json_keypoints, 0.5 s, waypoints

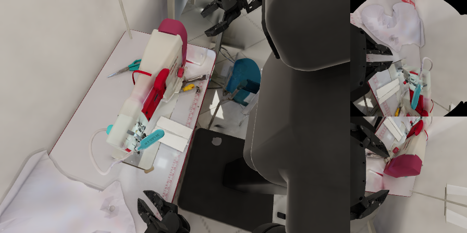R 260 -438 203, 74 32 -59, 38 -93 -3, 108. L 236 239 149, 74 -29 -60, -31 -95 8, 23. Camera 161 183 703, 12 -37 -92, -95 -32 0
{"right": {"points": [171.7, -476.9, 273.7, 236.2, -379.0, 204.8, 284.5, -497.5, 200.6]}, "left": {"points": [146.7, 273.8, 220.8, 229.4, 218.6, 150.4, 242.6, 259.0, 147.2]}}

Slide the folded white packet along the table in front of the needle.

{"left": {"points": [141.4, 106.9, 150.8, 209.0, 32.0, 82.5, 226.7, 68.9, 72.5]}}
